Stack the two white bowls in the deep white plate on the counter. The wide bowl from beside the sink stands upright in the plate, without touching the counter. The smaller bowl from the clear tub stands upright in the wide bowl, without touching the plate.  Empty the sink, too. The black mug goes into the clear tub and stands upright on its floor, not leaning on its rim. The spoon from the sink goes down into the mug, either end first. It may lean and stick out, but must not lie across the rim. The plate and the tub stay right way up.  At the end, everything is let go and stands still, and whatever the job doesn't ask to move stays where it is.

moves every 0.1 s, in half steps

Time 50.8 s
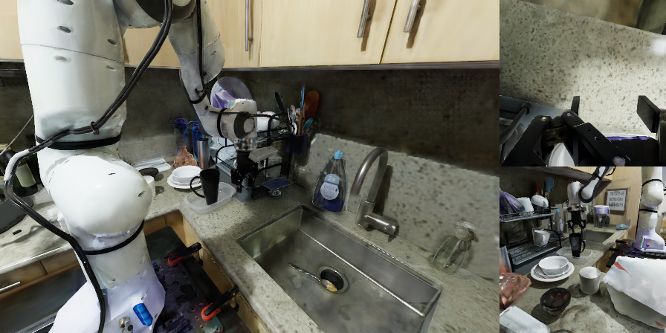C525 R500613426501600492436494423062e453473351

R575556450497496494500
R575556450497494492500
R575556448497494492500
R573556448495496494500
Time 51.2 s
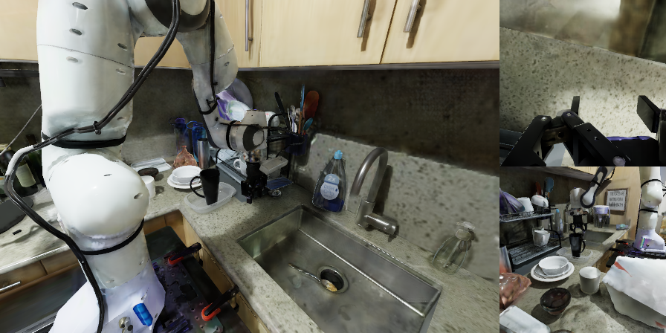C525 R510621419503600492437496423062e459476354

R573556448495496494500
R573556448495496494500
R573556450497494494500
R573558452497494494500
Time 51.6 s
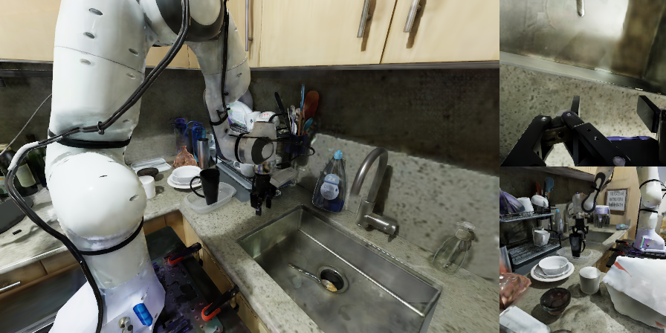C525 R519629411504600492436496423062e465479356

R574560454495494494500
R576562454495494494500
R576564460495494494500
R576568462495494494500
